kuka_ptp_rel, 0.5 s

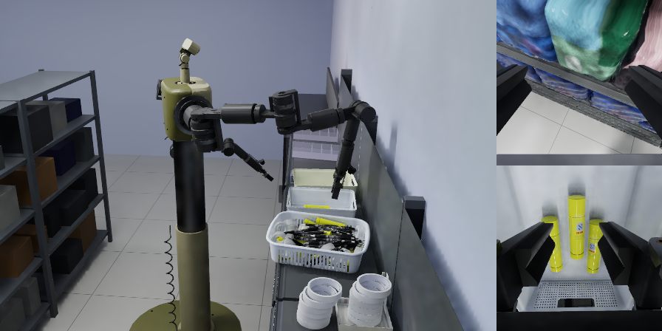R joints 8 50 5 -36 89 110 20, 523 -558 103, -16 6 -98, -41 -91 1, 39. L joints -81 -90 104 -99 18 45 -21, 596 413 -206, 73 1 -69, 1 -100 0, 78. Torso joints 433. Base. Camera -289 -2133 849, 27 90 -34, 96 -28 0

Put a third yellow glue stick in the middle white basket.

R: PTP_REL {A1 6.02, A2 -1.63, A3 0.24, A4 -4.75, A5 1.05, A6 6.33, A7 3.68}
R: GRIP(77.5)
SET_base({forward 0.0, left 0.0, turn_left -0.05})
